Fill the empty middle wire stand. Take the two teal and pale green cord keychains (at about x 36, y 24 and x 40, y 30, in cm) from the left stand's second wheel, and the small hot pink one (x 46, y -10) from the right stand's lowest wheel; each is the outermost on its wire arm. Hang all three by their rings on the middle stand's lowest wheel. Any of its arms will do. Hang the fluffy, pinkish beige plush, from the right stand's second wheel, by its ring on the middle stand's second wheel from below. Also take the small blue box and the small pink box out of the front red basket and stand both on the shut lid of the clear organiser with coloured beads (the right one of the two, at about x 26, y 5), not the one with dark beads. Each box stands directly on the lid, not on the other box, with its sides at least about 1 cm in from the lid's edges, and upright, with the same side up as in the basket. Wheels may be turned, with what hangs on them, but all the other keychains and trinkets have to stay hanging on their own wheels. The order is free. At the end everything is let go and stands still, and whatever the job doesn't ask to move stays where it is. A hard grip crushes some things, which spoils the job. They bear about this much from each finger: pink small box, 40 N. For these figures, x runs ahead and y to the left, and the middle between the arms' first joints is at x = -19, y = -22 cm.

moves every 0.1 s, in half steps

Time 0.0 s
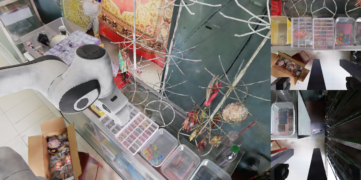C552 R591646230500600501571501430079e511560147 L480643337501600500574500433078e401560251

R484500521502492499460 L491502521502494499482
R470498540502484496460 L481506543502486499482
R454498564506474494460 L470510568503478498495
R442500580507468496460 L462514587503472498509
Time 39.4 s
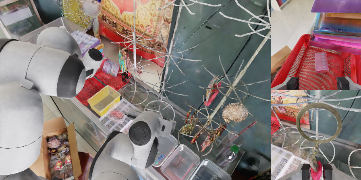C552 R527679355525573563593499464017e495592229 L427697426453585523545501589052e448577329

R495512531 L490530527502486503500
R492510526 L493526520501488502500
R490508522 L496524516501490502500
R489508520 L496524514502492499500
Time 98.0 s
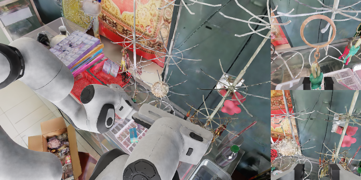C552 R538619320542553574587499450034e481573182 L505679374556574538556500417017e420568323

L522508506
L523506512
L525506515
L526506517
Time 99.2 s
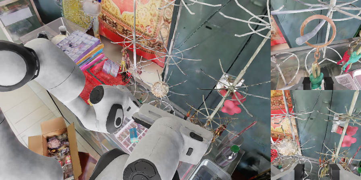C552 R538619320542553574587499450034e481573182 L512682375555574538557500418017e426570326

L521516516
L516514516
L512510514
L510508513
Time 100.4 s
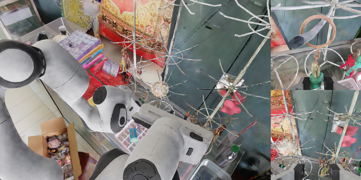C552 R538619320542553574587499450034e481573182 L515684377556573539557500418017e427574331

hold
hold
L497498499500502500518
L497498499500502500518
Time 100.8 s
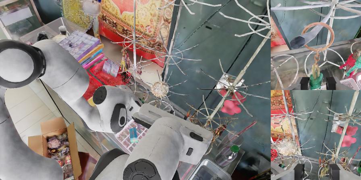C552 R538619320542553574587499450034e481573182 L515684377556573539557500418029e427574331

L497498499500500500511
hold
hold
hold
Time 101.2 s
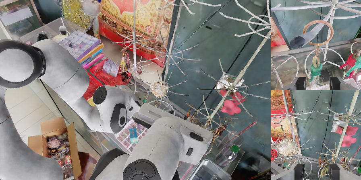C552 R538619320542553574587499450034e481573182 L515684377556573539557500418032e427574331

hold
hold
hold
L484498488
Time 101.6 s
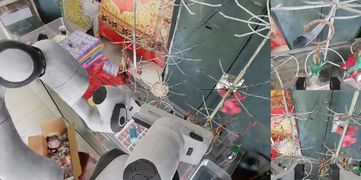C552 R538619320542553574587499451034e481573182 L514684377556573539557500418032e427574331

L472498479
L459496468
L449496460
L447488457499502503500
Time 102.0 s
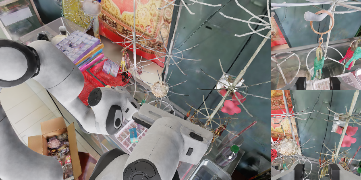C552 R538619320542553574587499451034e481573182 L510684375556573539557500418032e423573330

L450482457
L456476461499500505500
L468480468
L467472466495500507500
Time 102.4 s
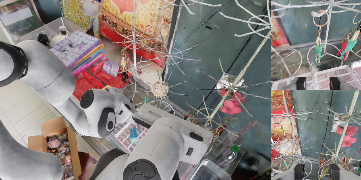C552 R538619320542553574587499451034e481573182 L504682371556573539556501417032e419570326

L463462464492500509500
L469470470493500508500
L471484478494498510500
L480500482496498509500
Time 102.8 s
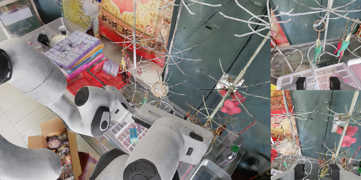C552 R538619320542553574587499451034e481573182 L501677369555574538556500417032e416565319

L490502483495500507500
L496502486496500505500
L496502489
L496502493
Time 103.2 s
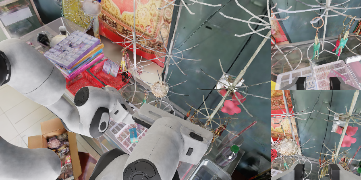C552 R538619320542553574587499451034e481573182 L500678368554576536556500417032e417564316

L497500495
hold
hold
hold
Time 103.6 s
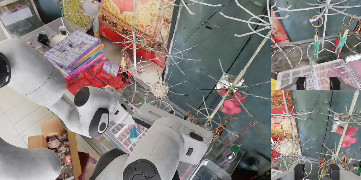C552 R538619320542553574587499451034e481573182 L500678367553577536556500417032e418563315

hold
hold
hold
hold
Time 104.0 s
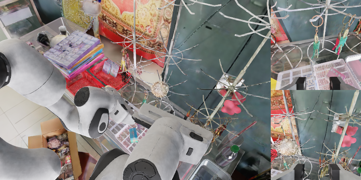C552 R538619320542553574587499451034e481573182 L500678367553577536556500417032e418563315

hold
hold
hold
hold
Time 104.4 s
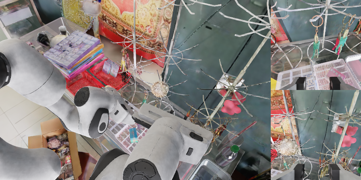C552 R538619320542553574587499451034e481573182 L500678367553577536556500417032e418563315

hold
hold
hold
hold
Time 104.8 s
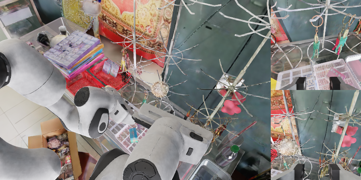C552 R538619320542553574587499451034e481573182 L500678367553577536556500417032e418563315

done
